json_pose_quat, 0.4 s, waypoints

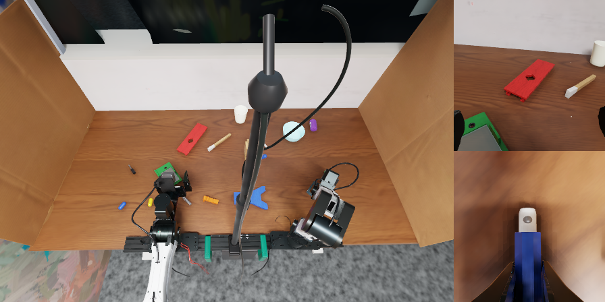R 208 -413 15, 36 -36 -86, -67 -74 2, 17. L 242 240 172, 99 -4 -10, -3 -99 13, 91. Camera -184 42 995, 55 -2 -84, -2 -100 1
{"right": {"position": [0.208, -0.413, 0.015], "rotation": [0.105, 0.901, -0.345, 0.241], "gripper": 0.017}, "left": {"position": [0.242, 0.240, 0.172], "rotation": [0.059, 0.742, 0.033, 0.667], "gripper": 0.091}}

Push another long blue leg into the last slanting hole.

{"right": {"position": [0.210, -0.411, 0.037], "rotation": [0.101, 0.897, -0.355, 0.244], "gripper": 0.002}, "left": {"rotation": [0.059, 0.741, 0.033, 0.668]}}
